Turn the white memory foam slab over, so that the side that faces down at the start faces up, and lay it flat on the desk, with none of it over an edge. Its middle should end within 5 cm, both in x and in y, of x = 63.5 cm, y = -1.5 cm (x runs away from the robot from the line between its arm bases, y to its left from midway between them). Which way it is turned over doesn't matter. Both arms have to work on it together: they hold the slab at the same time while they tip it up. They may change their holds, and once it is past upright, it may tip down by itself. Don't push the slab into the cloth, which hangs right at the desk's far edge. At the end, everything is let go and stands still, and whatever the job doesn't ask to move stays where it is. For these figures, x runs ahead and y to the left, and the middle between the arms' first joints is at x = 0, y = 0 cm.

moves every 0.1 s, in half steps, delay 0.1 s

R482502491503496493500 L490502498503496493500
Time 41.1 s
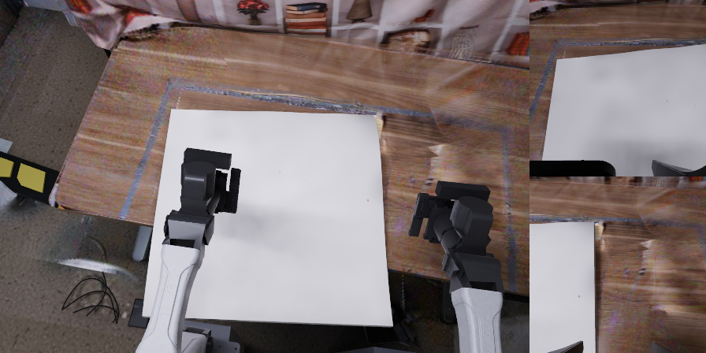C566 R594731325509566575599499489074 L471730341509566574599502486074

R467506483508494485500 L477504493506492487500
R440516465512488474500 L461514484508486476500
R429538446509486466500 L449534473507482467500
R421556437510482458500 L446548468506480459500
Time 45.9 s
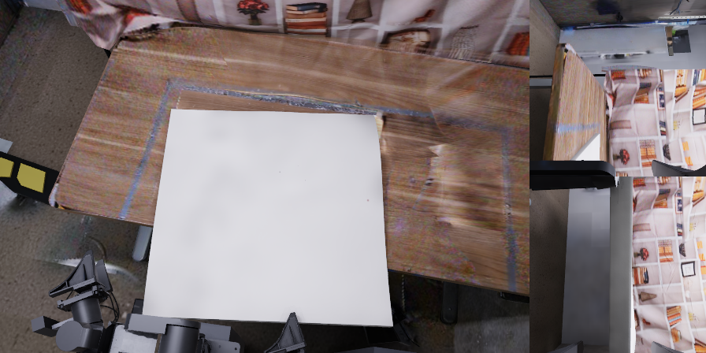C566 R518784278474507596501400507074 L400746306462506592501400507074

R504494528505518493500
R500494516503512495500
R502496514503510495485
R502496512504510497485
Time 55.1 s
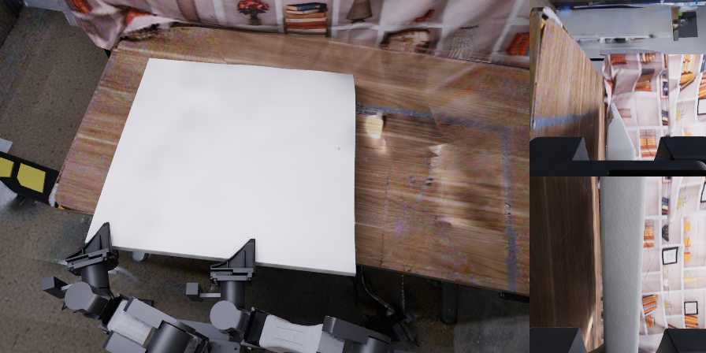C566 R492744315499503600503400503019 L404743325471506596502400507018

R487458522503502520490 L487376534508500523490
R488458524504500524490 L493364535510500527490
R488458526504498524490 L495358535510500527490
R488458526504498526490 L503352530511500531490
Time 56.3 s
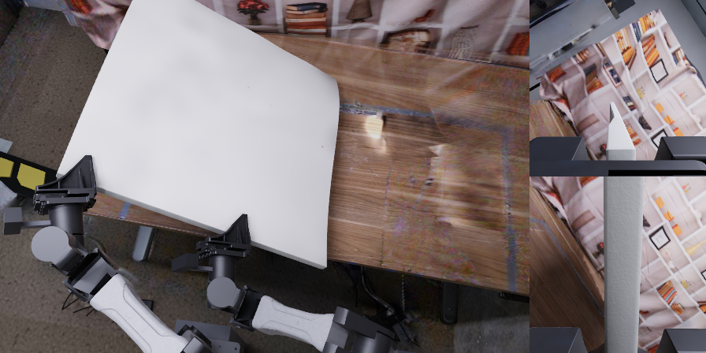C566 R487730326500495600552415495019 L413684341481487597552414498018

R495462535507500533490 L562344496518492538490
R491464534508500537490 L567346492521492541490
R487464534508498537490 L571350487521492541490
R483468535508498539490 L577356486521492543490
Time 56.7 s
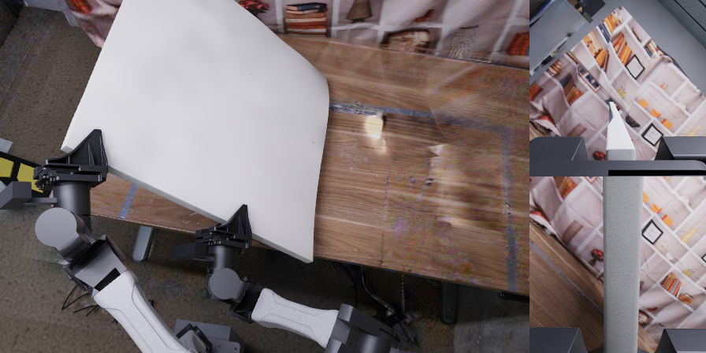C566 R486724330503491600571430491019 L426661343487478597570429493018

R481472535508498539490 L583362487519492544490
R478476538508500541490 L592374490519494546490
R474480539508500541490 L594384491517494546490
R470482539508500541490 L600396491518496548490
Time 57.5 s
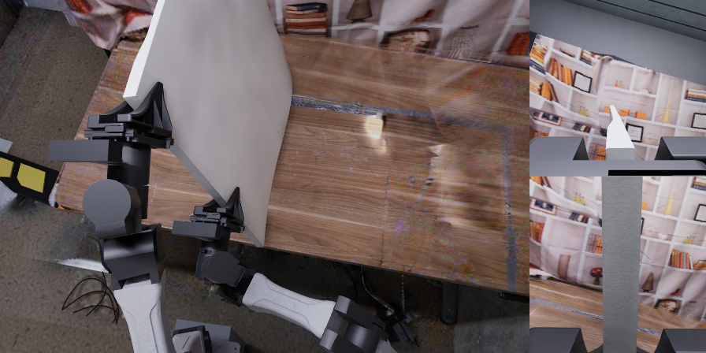C566 R482716338514486598595474483019 L459631346505464593595473484018

R461488538510496541490 L612450481518496548490
R464492540510494541490 L613468482516496548490
R466496544512494541490 L613482484516496548490
R469502545512494539490 L614498488515496546490
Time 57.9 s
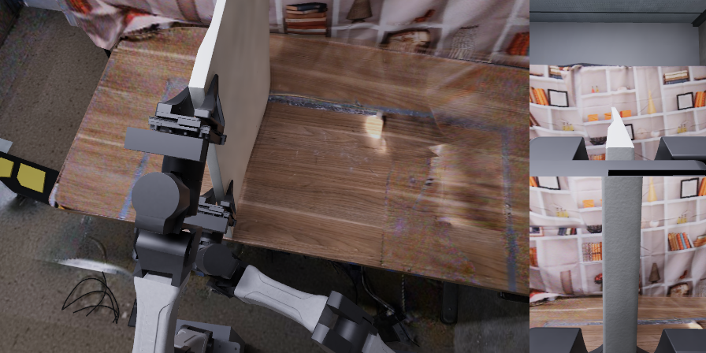C566 R479715342521486597598503479019 L481627346518462591598502481018

R471504549512492537490 L614510490515496546490
R477516548511492535490 L611532495513496543490
R481530547511492533490 L611552499511498543490
R487542547509494531490 L608568501508500539490
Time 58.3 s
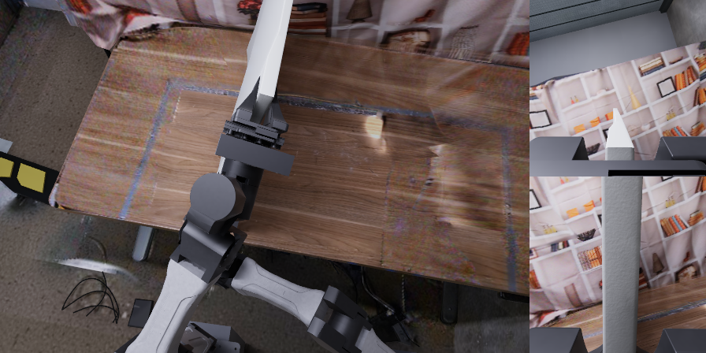C566 R478715347528488595593528477019 L502630345529462588594527481018

R491548544508494527490 L606578502508500537490
R494550537508492523490 L597580501506500536490
R495550531507490521490 L591578500503500532490
R496548527506488515490 L577572500502500526490
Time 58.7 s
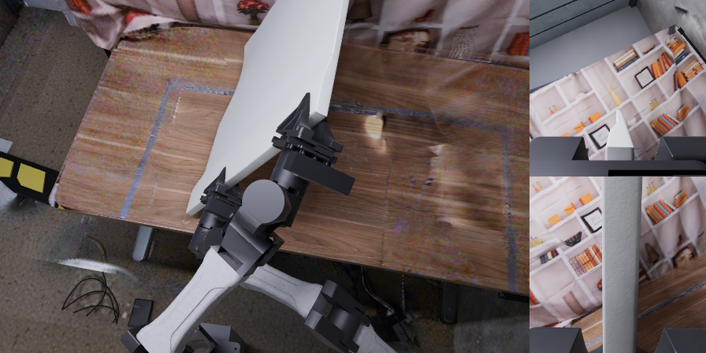C566 R480721351534490593585547474019 L521642346539465585586546479018

R497548521504488512490 L569566501501498522490
R494542513501486508490 L557556501501498518490
R493538507501486506490 L551550500500498516490
R488536504500486502490 L538542500500498512490
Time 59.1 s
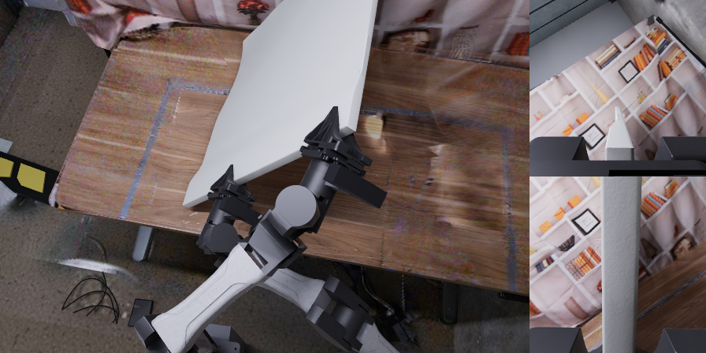C566 R484724354536491593579556475019 L532651346544469585580556479018

R486536502500488500490 L531538501500498510490
R482532503498486498490 L520528501501498508490
R482528501497488494490 L510520502
R482526501497488494490 L506514501
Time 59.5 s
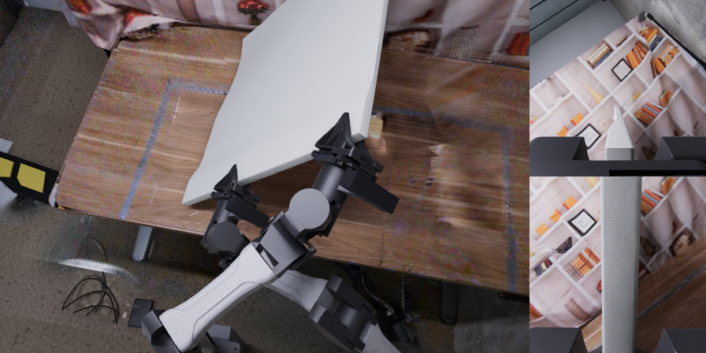C566 R485726354536492593576560475019 L536654345545471584578559479018

R482526501499488492490 L504512501
R482526501499488492490 L504512501
R482526501499488492490 L502512502
R484522500497490492490 L502510502
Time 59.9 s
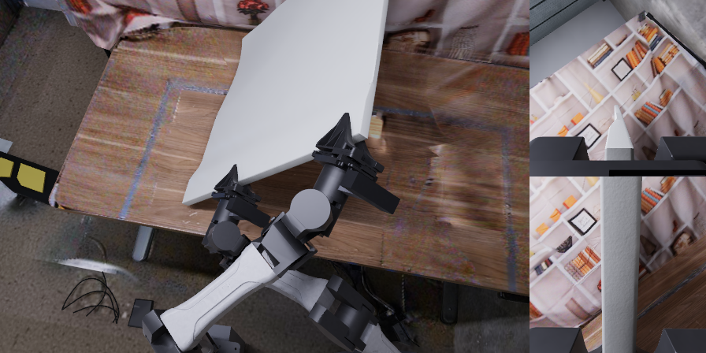C566 R485727355535492593577560476019 L536655345545471585578560479018

R484518499497492492490 L504506499
R486514498499492492490 L504502499
R485514496499494492490
R487514496499494492490
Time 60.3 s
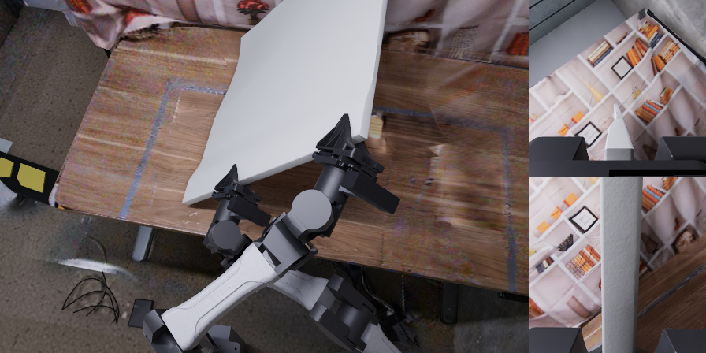C566 R485727355534492594577560477019 L536656346544472585578560480018

R487512496497494492490
R487512496497494492490
R487510496499496494490
R489510496499496494490 L504500497
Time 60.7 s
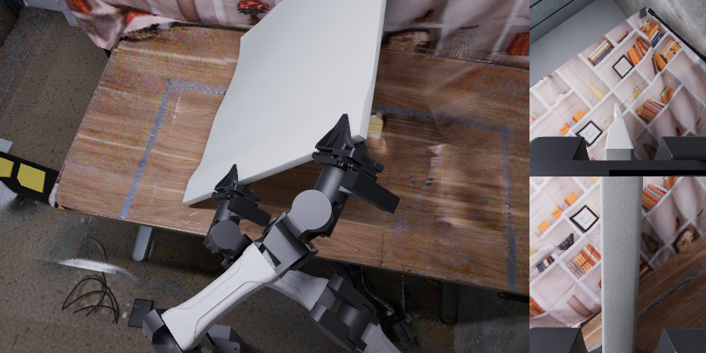C566 R485728355533492594577560478019 L536656346543472586578560480018

R489510496499496492490 L504500497
R490510498497496494490 L504500497
R490510498497496494490 L504500497
R491510497499496496490 L508502497500502502540
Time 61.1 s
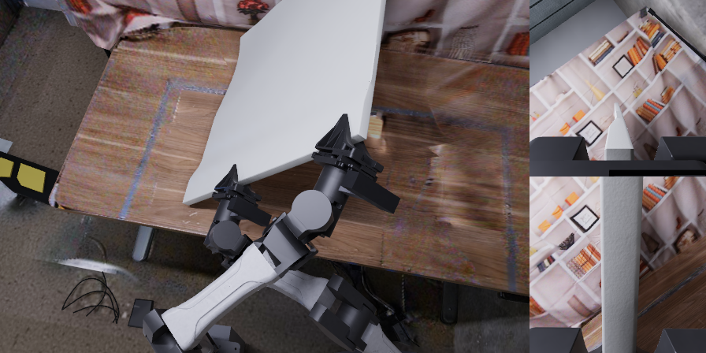C566 R485728355533492594577560478019 L536656346543472586578560481018

R493510495 L512504496500502502540
R497512494500498498490 L519508489501502504540
R506504497 L519520491499498508530
R512500500501502504490 L517522469498496510511
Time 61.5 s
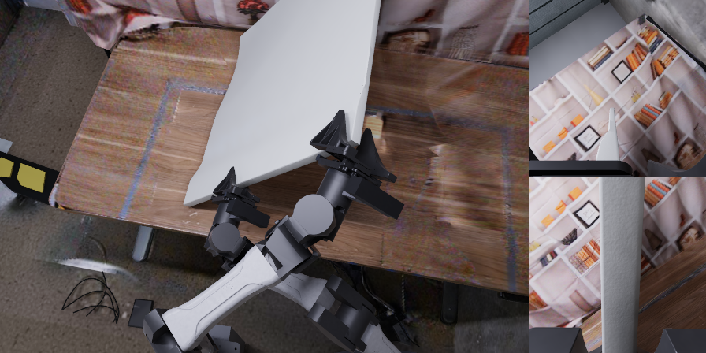C566 R483730354530492595579558480019 L539655343545469584578559480066

R518496501501504506490 L514528449496494513506
R523490503501506508490 L506528446496492511500
R527482504502508510490 L492510438497488509500
R531478503503508508490 L487494429499488506500
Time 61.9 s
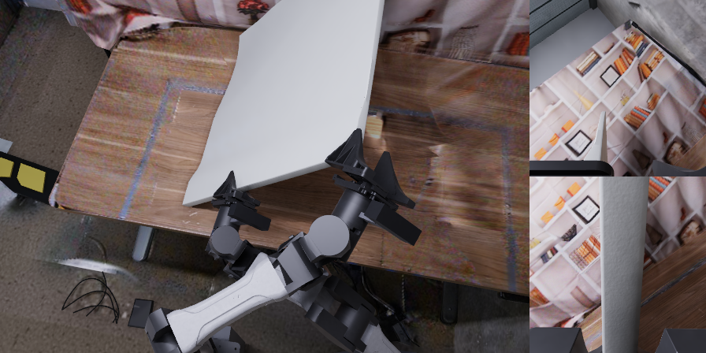C566 R483734354528493596577560481019 L546658334550472582574563477075

R533476503503508506490 L488490423501488506500
R531474505503508504490 L478496451499486506500
R535474505501508506490 L459490460497484507500
R541478504501508508490 L445480458497482505500
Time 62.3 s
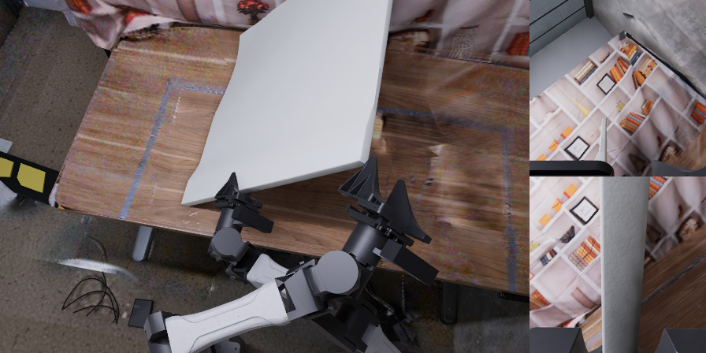C566 R484735353529493596575563482019 L550656321551471581573564477074

R541476504502508510490 L443474456497486505500
R551484502504508514490 L417470476498484500500
R561490501505508519490 L394470498497482496500
R555484504504508516490 L408480506497484494500
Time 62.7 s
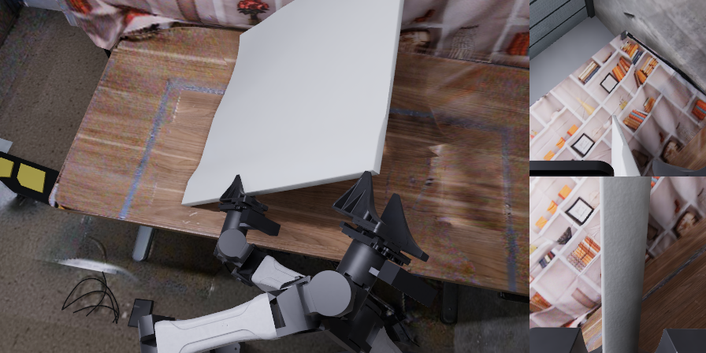C566 R487738352528494596570569484019 L543652313549471582573565479074

R557488503505510517490 L407496512495484497500
R563494502505510521490 L409514524494484499500
R565496502506510523490 L412524530492484501500
R565500502506510527490 L408530533491486497500
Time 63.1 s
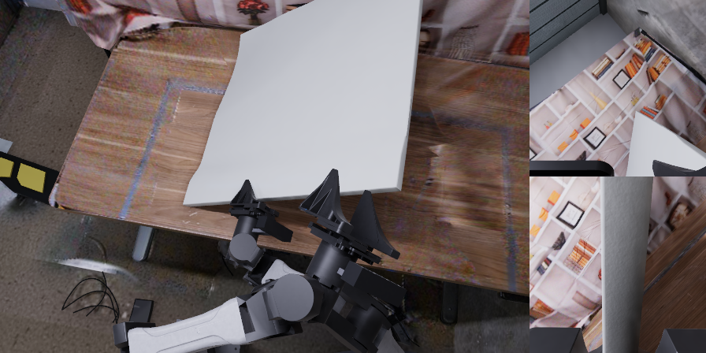C566 R492742351528496596564576485019 L531650314545470584576563482074

R567504502507512529490 L408534533489490496500
R567506502507512533490 L410540534489492496500
R567508502507512533490 L418546533487494494500
R565508504508512535490 L426554532485494494500
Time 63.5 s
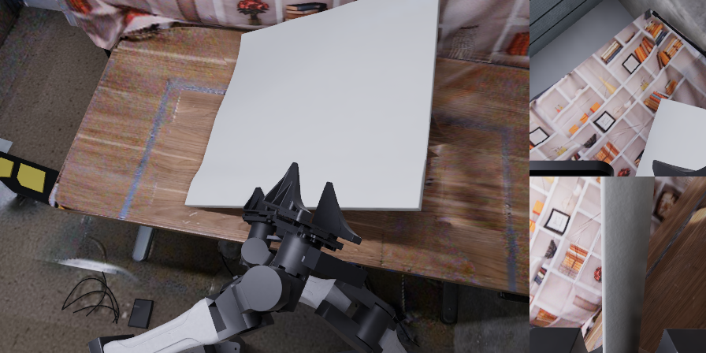C566 R499751349528499596549586487019 L515655319539473588577562485074

R565508504508514535490 L430560531483494493500
R561510505507514533490 L436566530481494493500
R559512503507514531490 L436568528478494491500
R557516505507514529490 L438570528478494491500
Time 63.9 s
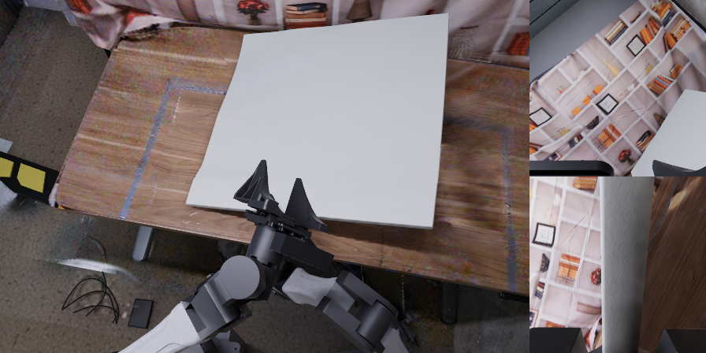C566 R504757349527503596533594488019 L505662323534479592578560484074

R556516506506516527490 L437572524476492490500
R552520508506516525490 L439576522474492488500
R550524510508516523490 L440578519474492488500
R546528511505516519490 L440578517474490486500
